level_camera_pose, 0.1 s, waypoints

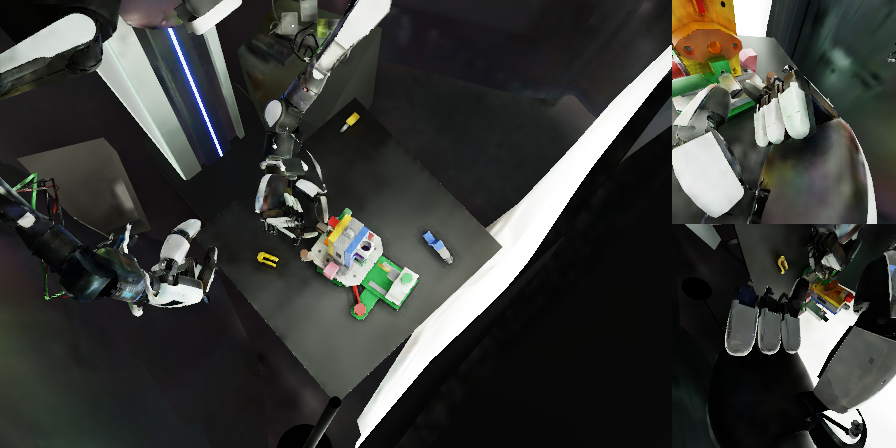R -246 1067 268, 72 14 69, -30 -83 48, 54, tips 35 114 71, 39 35 78, 22 74 5, 36 74 -9, 47 74 -25. L -32 1174 329, 75 45 -48, -58 11 -81, 16, tips 44 -93 73, 42 -48 75, 28 -73 16, 41 -70 3, 56 -67 -11. Camera 1244, 0 96 27, 100 0 0
R438767317572514569470417548054t500500500i500500500m500500500r500500500l500500500 L492793332575545452442511419016t500500500i500500500m500500500r500500500l500500500

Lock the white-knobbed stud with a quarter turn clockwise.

R438767317571514569470417547060 L494792332578548460444523420000
